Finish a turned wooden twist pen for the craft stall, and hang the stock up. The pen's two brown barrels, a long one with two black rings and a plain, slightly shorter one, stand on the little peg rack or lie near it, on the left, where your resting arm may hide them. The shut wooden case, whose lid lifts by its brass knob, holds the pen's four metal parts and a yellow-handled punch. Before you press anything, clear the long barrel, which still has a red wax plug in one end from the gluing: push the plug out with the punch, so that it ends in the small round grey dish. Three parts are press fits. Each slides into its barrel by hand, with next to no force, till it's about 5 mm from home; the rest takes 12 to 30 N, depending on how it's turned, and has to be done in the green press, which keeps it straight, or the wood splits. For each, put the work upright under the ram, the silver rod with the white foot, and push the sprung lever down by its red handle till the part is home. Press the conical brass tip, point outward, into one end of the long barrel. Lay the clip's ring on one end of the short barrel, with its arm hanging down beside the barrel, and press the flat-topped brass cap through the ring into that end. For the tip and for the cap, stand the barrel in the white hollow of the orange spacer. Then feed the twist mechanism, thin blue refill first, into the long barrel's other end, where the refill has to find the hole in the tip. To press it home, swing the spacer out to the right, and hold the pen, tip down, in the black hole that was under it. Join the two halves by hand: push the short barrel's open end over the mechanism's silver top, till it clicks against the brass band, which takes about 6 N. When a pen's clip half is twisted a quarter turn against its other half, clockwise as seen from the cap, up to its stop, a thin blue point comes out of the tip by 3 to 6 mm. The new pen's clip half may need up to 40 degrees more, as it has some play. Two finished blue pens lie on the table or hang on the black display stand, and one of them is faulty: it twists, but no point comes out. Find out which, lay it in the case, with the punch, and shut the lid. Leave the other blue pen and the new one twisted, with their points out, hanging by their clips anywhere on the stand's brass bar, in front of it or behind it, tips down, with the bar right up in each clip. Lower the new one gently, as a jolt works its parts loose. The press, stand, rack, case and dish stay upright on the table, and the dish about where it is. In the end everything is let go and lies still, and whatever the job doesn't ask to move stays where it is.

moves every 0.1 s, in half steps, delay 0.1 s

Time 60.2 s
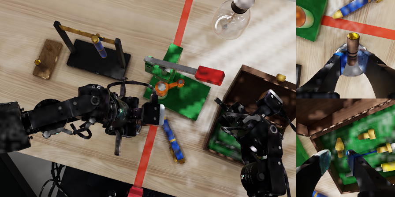C577 R553697281502596526569518430023e550635213 L496688278537593498493500400015e427627262

R497516503e476512505
R496510501
R497512497
R500512500
R500516500
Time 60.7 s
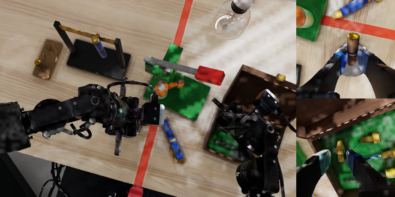C577 R553701281501596527571518432023e547637214 L496688278537593498493500400015e427627262

R501510502
hold
Re488506501
R498502501500500500477e487506499
R496502499501500502477
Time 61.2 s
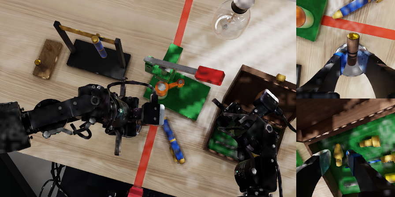C577 R553702282502596527571518432019e545637215 L496688278537593498493500400015e427627262

R499500498500498500486
R501500498499500498486
R499500498500500500486
hold
hold
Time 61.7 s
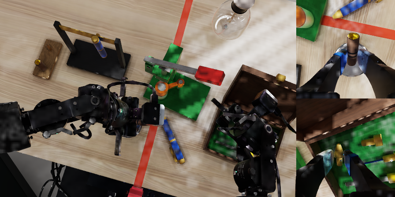C577 R553702282501596528571519432014e545638215 L496688278537593498493500400015e427627262

hold
hold
R500480500 L500496500500498485490
R499460498 L499490502500496471490
R504442505503498497490 L486492502501492466490
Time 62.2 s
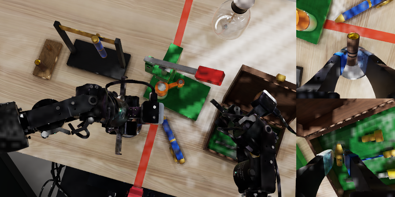C577 R552700281500597526570519432014e545638214 L497687279544590499494502400015e425627261

R504438507507496494490 L485492498499492467490
R483448507519488495490e485508467 L484494496499494467490
R464460504529482494490e467516449 L487492497499494467490
R448472500532482497490 L485496498500494469490
R448476498534480497490 L485496500500494469490
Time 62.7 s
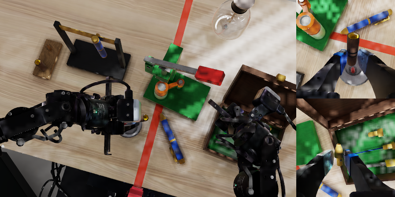C577 R548688282501592539577524441014e544638207 L497683279571571503500504400015e416624255

R452474499534480495490 L485496500499492467490
R451476497534482495490 L485494500499492467490
R450476499534480495490e472498452 L485496498499494467490
R449476498532480495490 L487494499499494467490
R450474499532480497490 L490496501499492467490
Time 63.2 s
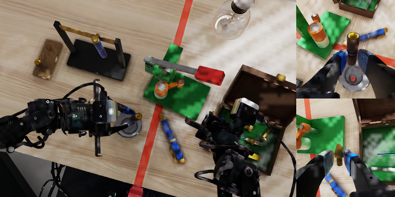C577 R537682282497576564587534464014e538638194 L495680280589545507506504400015e414624251

R450474499534480495490 L494494500499492467490
R448476498532480495490 L496494499499492467490
R448476498532480495490 L496492499500494465490
R450474499534478495490 L498498499500496479490
R449476498532478495490 L499506498
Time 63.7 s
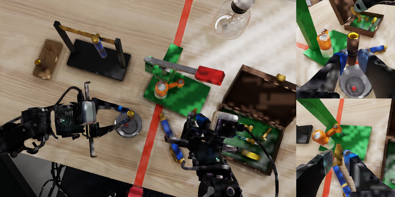C577 R524674283486552585593536494014e535636186 L492677281598517513513502401015e416628249

R451480497532480495490
R451480497532480495490
R451480497531480493490
R452478499531478493490
R452478499532478495490
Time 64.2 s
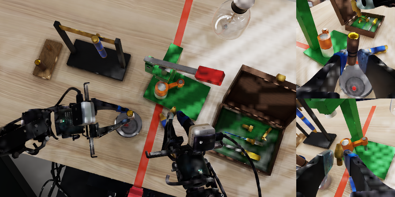C577 R513669283474530592594530517014e535635184 L493677281598516513513502401015e417628249

R452478501532480495490
R453476503534480495490
R453474503534478495490
R453472503534478495490
R454472505534480495490
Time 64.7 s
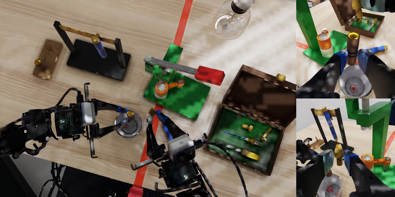C577 R500663282457503590589514542014e536637188 L493677281598516513513502401015e417628249

R470482504520488498490
R474484505518490499490
R472482504522488498490
R470484504522486496490
R483488505514492498490
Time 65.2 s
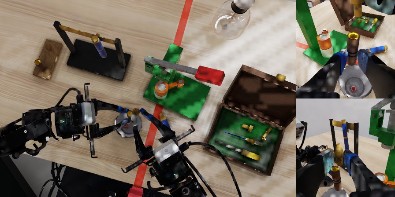C577 R493660281447489584584503554014e536639193 L493677281598516513513502401015e417628249

R493500504508496500490
R495506504 Le498496509
R495512504 Le498494509
R495508504
R497510503504500501490 L498496507
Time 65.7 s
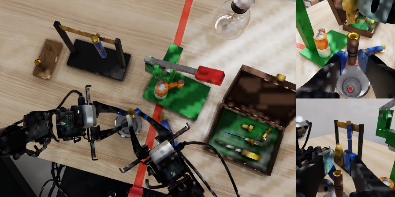C577 R491662281445487583583501555014e535640195 L493678279598516512512501401015e417628249

R497510505
R497506505
R499498504
R499492504
R499494504
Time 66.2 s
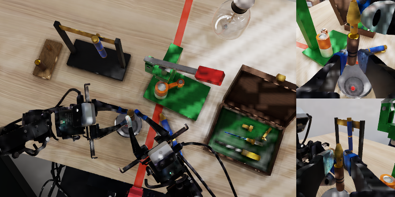C577 R491664281445486583583501555014e534640197 L493678280598516513513502401015e417628250

R501494504
R499494504
R501496502
hold
hold
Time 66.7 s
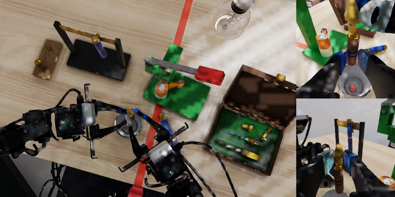C577 R491663282445485582583501555014e534640197 L493678280598516513513502401015e417628250

hold
R497502497507498502490
R496506493514498504490
R495508497507500502490
R498506501
hold
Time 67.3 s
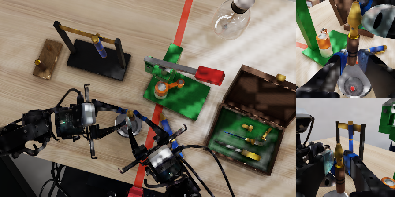C577 R491664281445480581583499556014e533641199 L493678280598516513513502401015e417628250

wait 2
R500504500
R500510500502500501490
R498510501
R498514501
R498514501
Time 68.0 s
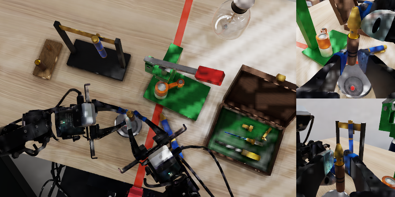C577 R491665281446478581583499556014e533641201 L493678280598517513513502401015e417628250

R500512500
R498506501
R500502500
hold
hold
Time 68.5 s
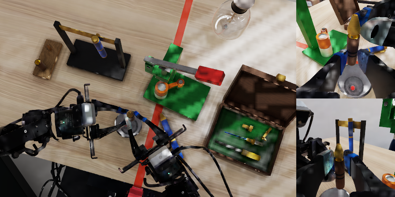C577 R491667281446478581583499556014e532641202 L493678280598517513513502401015e417628250

R498502501500500500514
R500502500500500500512
R500500500500500500510
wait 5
R509504487
R518508474
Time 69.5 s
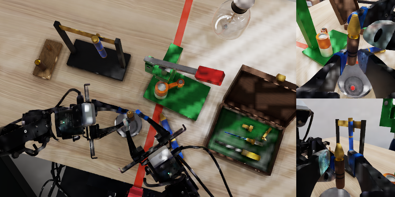C577 R491667281446478581583499556025e532641202 L493678280598517513513502401015e417628250

R526510468 L509498516502488491490
R528510465497502497500 L519496532505476482490
R528478488488506493495 L524496533505474480490
R528450511480510489495 L522498525501478483490
R525430516483510492500 L517498524502480485490
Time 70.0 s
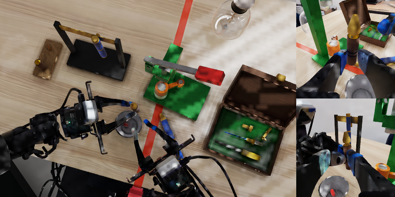C577 R496665278448487584585499553021e537639194 L496676286596504527527503404015e422632248

R523430516483510492492 L515498525504478484490
R522432519481510491492 L517500524504478484490
R520430521483508490495 L517500524502480485490
R521428523485510490494 L524502526503482487490
R524426525484510488495 L531502529503484489490
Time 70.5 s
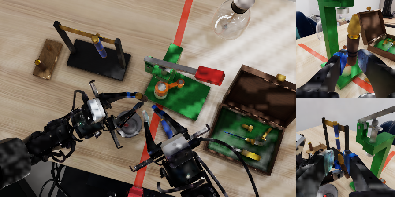C577 R501651282454506588589500546012e541635187 L500676291591492541542501409015e430637247

R522426525485510490500 L535500530503484489490
R522426525485510490500 L535500528502490493490
R523422529485510490500 L536504523
R523420529487510489500 L535504521
R521416531489512489492e489526578 L525500514
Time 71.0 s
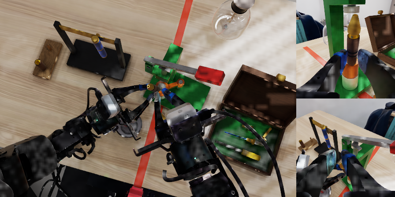C577 R506637288463529589592499538008e543636192 L507677297586487549550501413015e441639249

R522416533487512489492e487524603 L512498505
R519416532490510493500
R524432526490514488500
R530452519487520483500
R529472508486520481500
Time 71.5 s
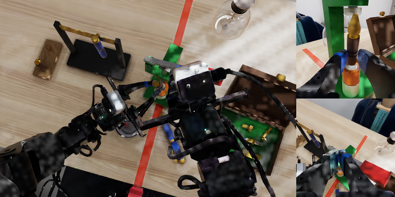C577 R513624293479548585596494527000e544637214 L509676299586486549550501413015e444640250

R528486503486520481500
R529500498482522480500e666348582
R541504499482522472500e656326568
R547502504492516477500
R541496505498512484500
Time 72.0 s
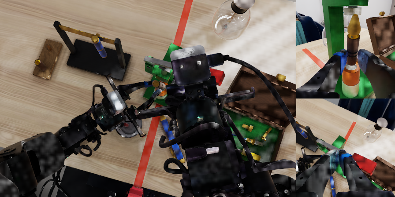C577 R517624293497561579598486515000e561621231 L509676299586486549550500413015e444640250

R518494503500504494500
R504498501
hold
hold
R509508504497504497500
R516514504496506495500
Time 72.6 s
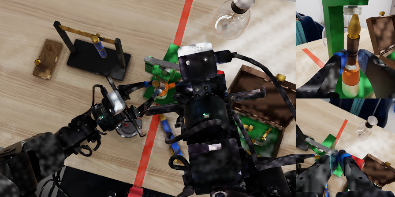C577 R521624293503562578598481511000e566614232 L509676299586486549550500413015e444640250

R516514504496506495500
R513514503497506497500 L500502500498500501490
R513514503495506497500
R513514501495506497500
R513514501495506497500
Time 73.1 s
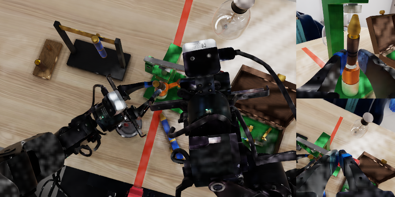C577 R524626294508563577597478508000e566614232 L509677299586487549550500413015e444640250

R510512499497504497500
R506508500
R502504499
hold
hold
